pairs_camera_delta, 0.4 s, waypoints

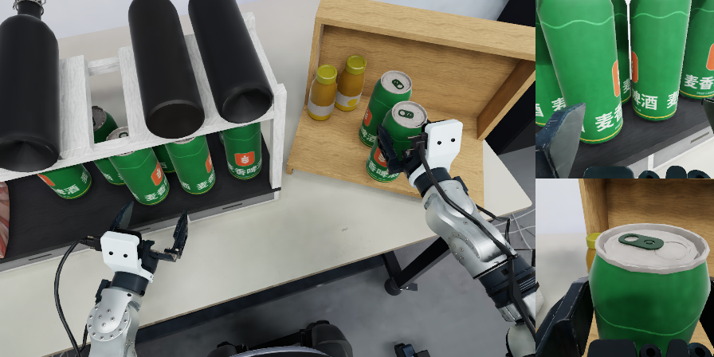R 219 -88 608, -22 -81 55, 97 -19 11, 66. L -178 54 591, 17 -84 52, 99 15 -8, 85. Camera 681, 0 -50 -87

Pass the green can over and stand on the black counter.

R: position x=-153 y=+60 z=-54 rotation rx=+1.4 ry=-14.6 rz=-22.3 grip=-14 | L: position x=+44 y=+34 z=-21 rotation rx=-1.8 ry=+12.4 rz=+20.4 grip=+1
